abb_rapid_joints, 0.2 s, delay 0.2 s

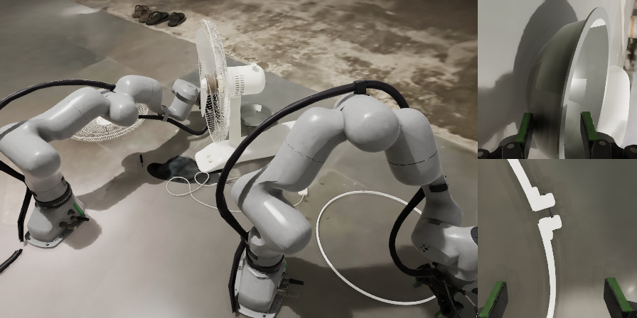R joints -36 31 -43 -131 42 147 -55, 60 -911 15, 0 0 -100, -82 -57 0, 90. L joints -19 77 -3 -44 -76 131 21, 780 -47 51, 18 -87 -45, 10 -44 89, 49. Camera -518 -479 1008, 70 22 -68, 31 -95 0
T_ROB_R: MoveAbsJ [-36.0,31.0,-43.4,-131.3,41.6,147.5,-55.0], vmax, fine, tool0;
T_ROB_R: g_MoveTo 90.1;
T_ROB_L: MoveAbsJ [-18.8,76.8,-3.5,-44.3,-76.2,130.9,20.6], vmax, fine, tool0;
T_ROB_L: g_MoveTo 48.8;

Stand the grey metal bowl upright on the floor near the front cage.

T_ROB_R: g_MoveTo 90.8;
T_ROB_L: MoveAbsJ [-19.6,77.2,-2.5,-43.4,-74.7,130.5,19.4], vmax, fine, tool0;
T_ROB_L: g_MoveTo 49.3;
